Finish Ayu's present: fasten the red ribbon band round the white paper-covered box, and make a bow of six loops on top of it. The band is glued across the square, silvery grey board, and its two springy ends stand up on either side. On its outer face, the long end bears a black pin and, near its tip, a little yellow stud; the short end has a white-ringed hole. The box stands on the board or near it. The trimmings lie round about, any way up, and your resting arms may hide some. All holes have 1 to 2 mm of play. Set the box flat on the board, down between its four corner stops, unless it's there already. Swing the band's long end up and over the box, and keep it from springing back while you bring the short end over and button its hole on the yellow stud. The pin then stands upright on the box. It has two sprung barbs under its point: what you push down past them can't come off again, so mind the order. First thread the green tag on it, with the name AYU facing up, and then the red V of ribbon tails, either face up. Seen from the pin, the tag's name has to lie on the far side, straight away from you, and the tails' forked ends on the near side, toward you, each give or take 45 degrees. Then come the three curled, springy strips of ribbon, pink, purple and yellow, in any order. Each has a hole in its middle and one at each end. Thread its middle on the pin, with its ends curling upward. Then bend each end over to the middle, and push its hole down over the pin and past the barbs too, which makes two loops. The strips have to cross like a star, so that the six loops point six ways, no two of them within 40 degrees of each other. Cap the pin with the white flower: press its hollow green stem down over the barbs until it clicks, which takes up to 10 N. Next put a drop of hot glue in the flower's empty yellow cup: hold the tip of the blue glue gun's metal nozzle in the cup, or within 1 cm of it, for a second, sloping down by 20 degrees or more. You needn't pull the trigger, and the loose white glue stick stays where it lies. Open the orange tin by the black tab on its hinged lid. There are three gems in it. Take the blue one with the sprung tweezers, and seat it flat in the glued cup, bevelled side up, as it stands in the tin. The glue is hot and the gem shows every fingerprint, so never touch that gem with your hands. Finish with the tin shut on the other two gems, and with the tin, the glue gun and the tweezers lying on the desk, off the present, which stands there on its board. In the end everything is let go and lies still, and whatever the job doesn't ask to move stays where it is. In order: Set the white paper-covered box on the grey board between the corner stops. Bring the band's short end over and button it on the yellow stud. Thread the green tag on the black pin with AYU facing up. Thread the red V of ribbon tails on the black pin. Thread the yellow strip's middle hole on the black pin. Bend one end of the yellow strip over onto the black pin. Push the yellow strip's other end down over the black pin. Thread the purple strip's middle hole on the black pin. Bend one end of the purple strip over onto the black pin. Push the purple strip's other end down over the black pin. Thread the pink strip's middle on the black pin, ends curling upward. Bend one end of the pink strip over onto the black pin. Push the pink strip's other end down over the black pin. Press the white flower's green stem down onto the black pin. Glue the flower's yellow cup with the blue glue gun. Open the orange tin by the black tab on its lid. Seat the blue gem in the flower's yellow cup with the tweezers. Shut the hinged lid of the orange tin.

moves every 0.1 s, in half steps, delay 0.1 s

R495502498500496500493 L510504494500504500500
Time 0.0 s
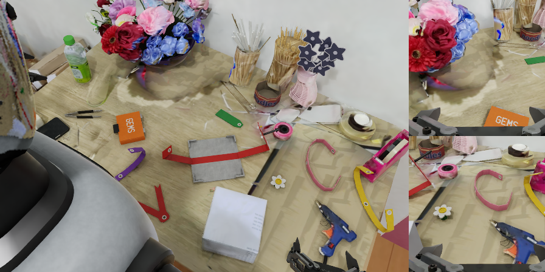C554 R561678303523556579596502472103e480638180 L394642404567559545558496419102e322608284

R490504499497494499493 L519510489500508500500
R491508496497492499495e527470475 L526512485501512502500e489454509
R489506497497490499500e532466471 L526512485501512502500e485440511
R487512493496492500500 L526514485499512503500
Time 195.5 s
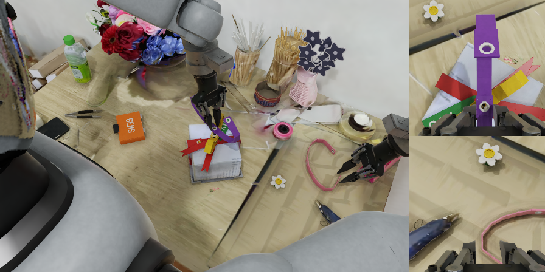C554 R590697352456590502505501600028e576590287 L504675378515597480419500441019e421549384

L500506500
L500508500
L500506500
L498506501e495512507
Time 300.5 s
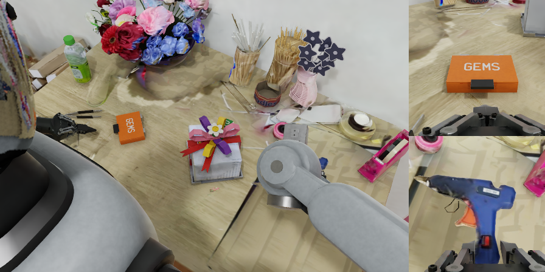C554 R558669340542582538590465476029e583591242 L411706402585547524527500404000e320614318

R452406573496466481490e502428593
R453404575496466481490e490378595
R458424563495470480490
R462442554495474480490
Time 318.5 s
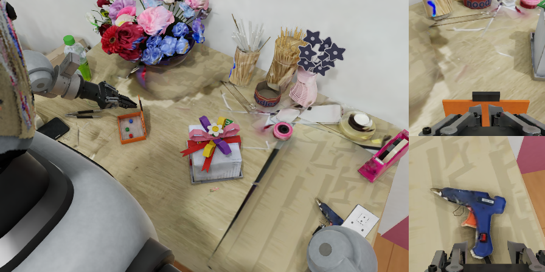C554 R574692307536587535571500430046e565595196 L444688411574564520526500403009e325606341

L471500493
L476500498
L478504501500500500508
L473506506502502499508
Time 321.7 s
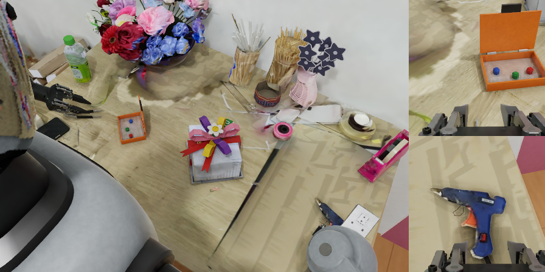C554 R574692307536587535571500430046e565595196 L403699420581558509512500401039e324608338

L475510509
L478510506500502500508
L481508506499502498508
L478508510500500500505
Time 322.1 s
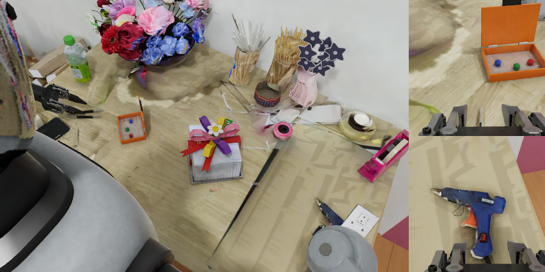C554 R574692307536587535571500430046e565595196 L399701421582557508510500400043e325608340

L479508507
L482506505500502500500
L484504504
L485504506
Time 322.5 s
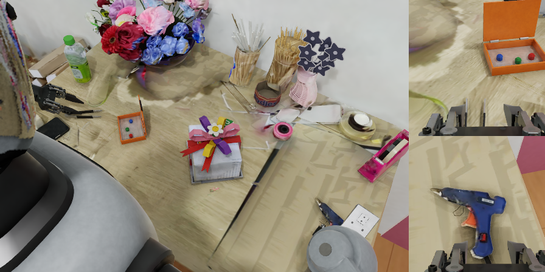C554 R574692307536587535571500430046e565595196 L396702422582557507509500400046e325609342

L487504505502500499500
L489504504
L489506501
L489506501500502500500
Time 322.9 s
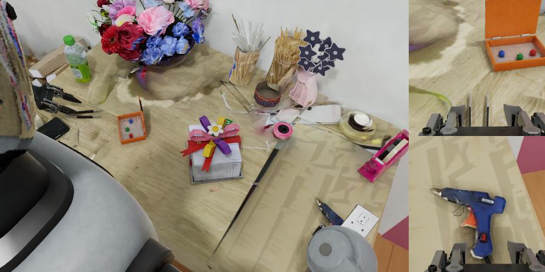C554 R574692307536587535571500430046e565595196 L394702423582557507509501400046e326610343

L490504503
L489504504
L490504503
L490504503
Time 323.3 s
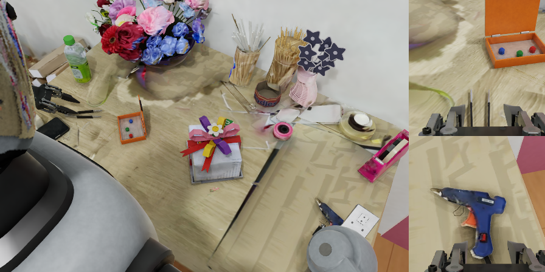C554 R574692307536587535571500430046e565595196 L392703424582557507507501400046e327611343

L489504501499500498500
L489506501
L489506504
L490504503
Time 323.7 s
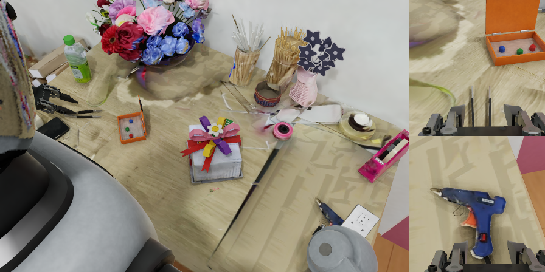C554 R574692307536587535571500430046e565595196 L390703424583556506507500400046e327612344

L494502501
L497504499e502494508
Le502494508
hold
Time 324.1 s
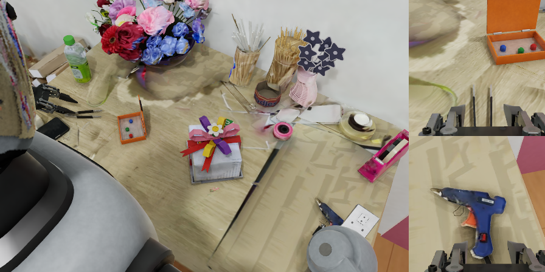C554 R574692307536587535571500430046e565595196 L390704424583556506507500400046e327612345

hold
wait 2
L510506501500502500500
L517512502
L519516501
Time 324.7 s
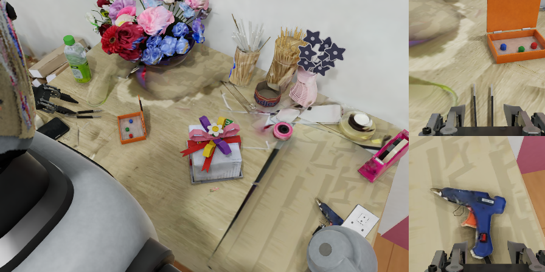C554 R574692307536587535571500430046e565595196 L391704425583556506507500400046e328613345

L516518500500502500500
L516514500
L509508500
L509508500
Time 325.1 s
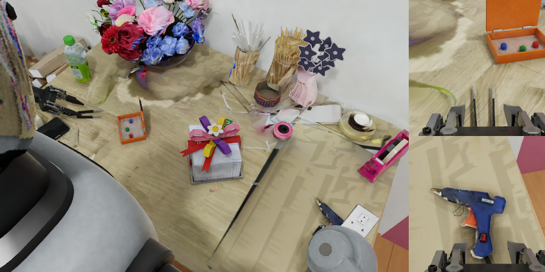C554 R574692307536587535571500430046e565595196 L394707425583556505506501400046e329616346

L512510500
L512512500
L509510500
L509510500e505500509
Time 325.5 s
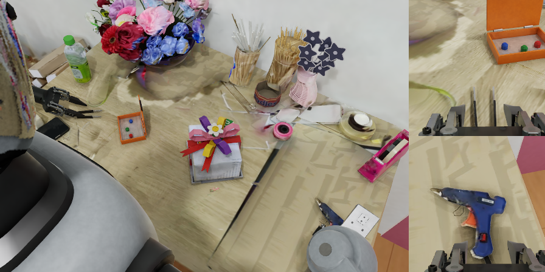C554 R574692307536587535571500430046e565595196 L396709425583556505505501400046e330618346

L508510498e506498510
L506506499498502501500
L504502500
L503504501
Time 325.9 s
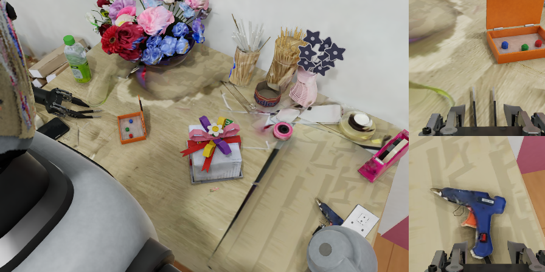C554 R574692307536587535571500430046e565595196 L398710426583556504505500400046e331618347

L503510498
L505510497
L505510497
L503508498
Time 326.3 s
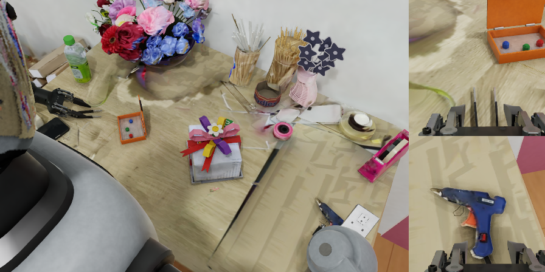C554 R574692307536587535571500430046e565595196 L399711426583556504505500400046e332620347

L504506500
L504508500
L506510499
L505510497
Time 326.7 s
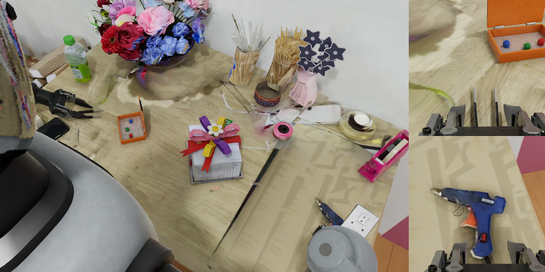C554 R574692307536587535571500430046e565595196 L400713426583556504505500400046e332621347

L503506498
L502504499
hold
L499504498500500500477
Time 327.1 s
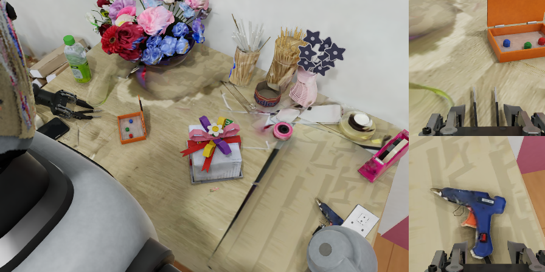C554 R574692307536587535571500430046e565595196 L400713426583556504505500400046e332622347

L498504497500500500477
L501502497500500500484
hold
hold
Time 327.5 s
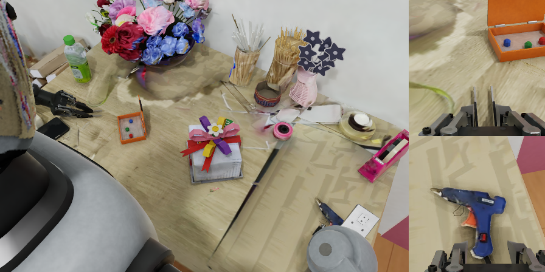C554 R574692307536587535571500430046e565595196 L400713426583556505505500400025e332621347

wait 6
L499480498
L499460498
L519450501502502508500
L538454494502502515500
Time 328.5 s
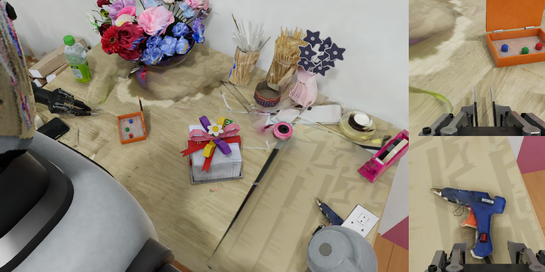C554 R574692307536587535571500430046e565595196 L400708426581559505506500400025e330614348

L547464485501502513500
L541480484500502512500
L534490483500502512500
L534484490501502511500
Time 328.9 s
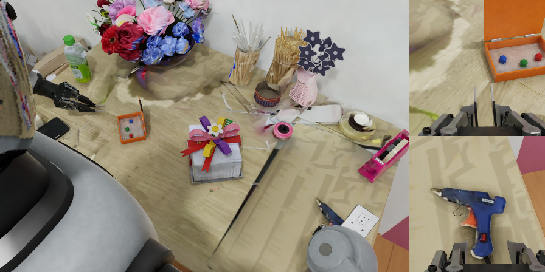C554 R574692307536587535571500430046e565595196 L407704424574567505506501400025e328601350

L534484490500502509500
L530486492500500509500
L528488493500500512500
L532488491501500513500
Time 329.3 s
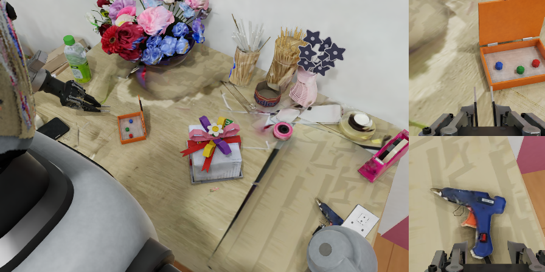C554 R574692307536587535571500430046e565595196 L411702422569572505506501400025e327599350

L532488491501500518500
L529488490501500513500
L527490491500502512500
L523494492501500513500
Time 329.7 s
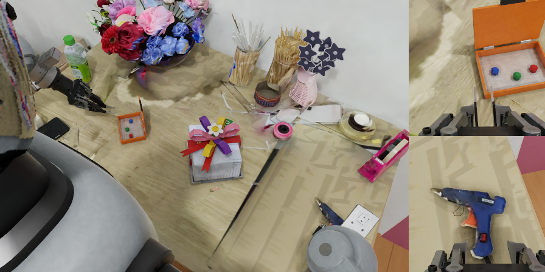C554 R574692307536587535571500430046e565595196 L416701420559581505507501400025e328597351

L523494492501500513500
L523494492500500512500
L519494494499500510500
L513494495
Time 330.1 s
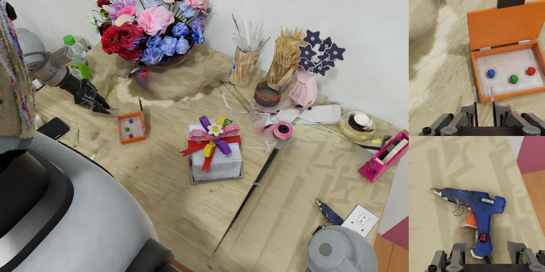C554 R574692307536587535571500430046e565595196 L420701418551586505508501400025e329594355

L511496496499500507500
L511500496500500512500
L516498496500502512500
L510500494499500510500
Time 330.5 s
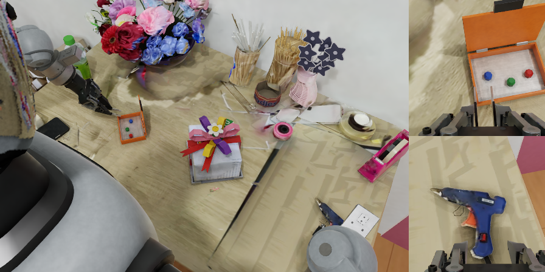C554 R574692307536587535571500430046e565595196 L421701417546589505508501400025e332590358

L508500493500500509500
L508500493499500507500
L509500495498500505500
L507502496499500507500
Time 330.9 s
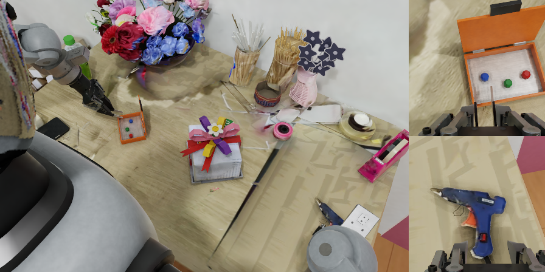C554 R574692307536587535571500430046e565595196 L423701416540592504508501400025e335585363

L506502494498500508500
L509500495498500508500
L508500498500498509500
L510500497500500509500
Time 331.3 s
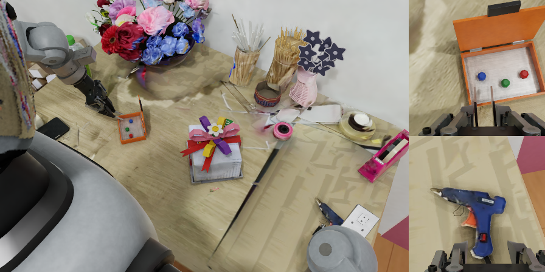C554 R574692307536587535571500430046e565595196 L424702415534594503509500400025e339581367

L510500494498500508500e532466528
L510498497499500507500e535462529
L504500500499500507500
L504498500
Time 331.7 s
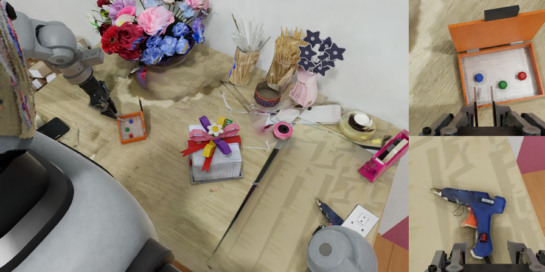C554 R574692307536587535571500430046e565595196 L425702414528596502509500400025e344576372

L502498503
L501498506
L503498505
L503496505
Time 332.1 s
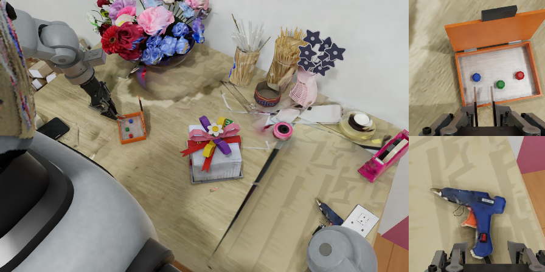C554 R574692307536587535571500430046e565595196 L425702414527596502509499400025e346575373

L502496503
hold
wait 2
L504504502
L507508505
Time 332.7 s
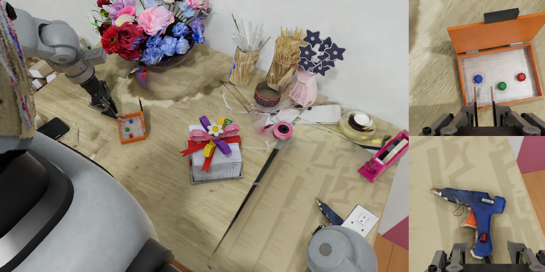C554 R574692307536587535571500430046e565595196 L426702414528596502509500400025e347574373

L507508505
L507506505e525478516
L505506504e527474515
L499506503
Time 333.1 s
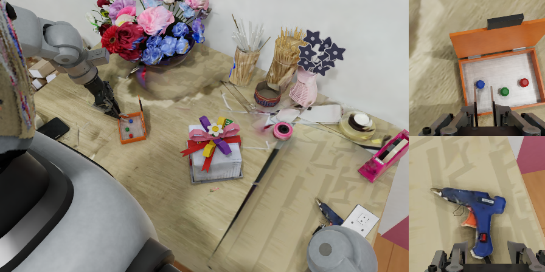C554 R574692307536587535571500430046e565595196 L428703415528596502509500400025e350572376

L501508502
L503508501
L505508504e526482513
L504506502e528478514
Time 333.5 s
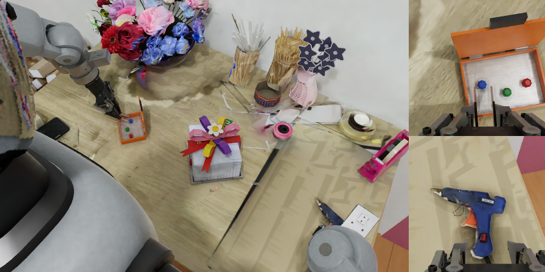C554 R574692307536587535571500430046e565595196 L429705416528596502509499400025e353570377

L498508501
L498510501
L500510500
L503508501
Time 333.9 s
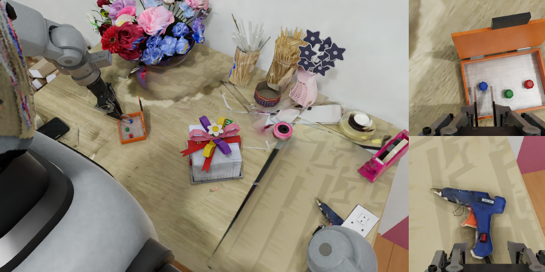C554 R574692307536587535571500430046e565595196 L429706416528596502509500400025e357568379

L503508501e519488510
L502510499e521488509
L497508499
L496504498
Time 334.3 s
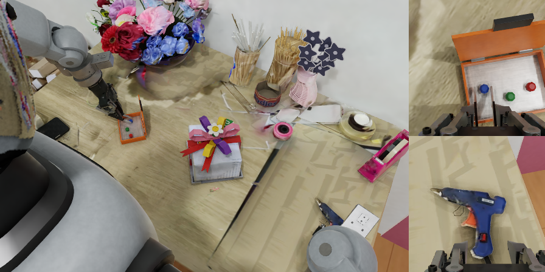C554 R574692307536587535571500430046e565595196 L429707416528596502509500400025e359567381

L497502499501500502492
L499502498501500502492
L500502496500500500494
L500502496
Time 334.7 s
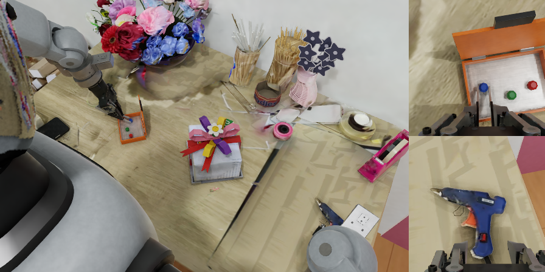C554 R574692307536587535571500430046e565595196 L429708416527596503509500400019e359567381

hold
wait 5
L500484500
L500468500
L504460500
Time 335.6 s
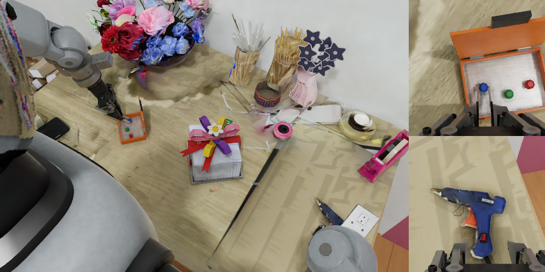C554 R574692307536587535571500430046e565595196 L429706416527596503509500400019e358566380

L504462495
L509448472498506497500e487466477
L514432451495510496500e482456469
L519426441494510494500
